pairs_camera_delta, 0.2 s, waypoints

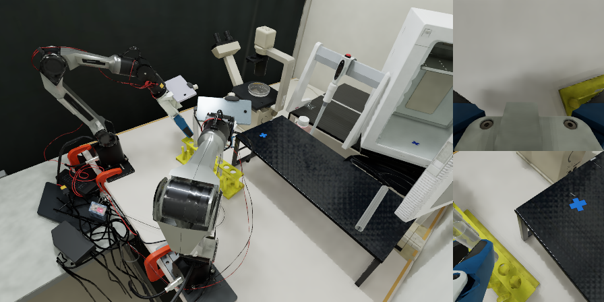R -18 -25 922, -2 6 100, 100 6 2, 17. L -167 -101 1129, 44 53 72, 46 56 -69, 142. Camera 761, 7 -74 -67

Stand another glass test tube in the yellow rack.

R: grip=-17 | L: position x=-8 y=+6 z=+3 rotation rx=-0.2 ry=-0.6 rz=+2.1
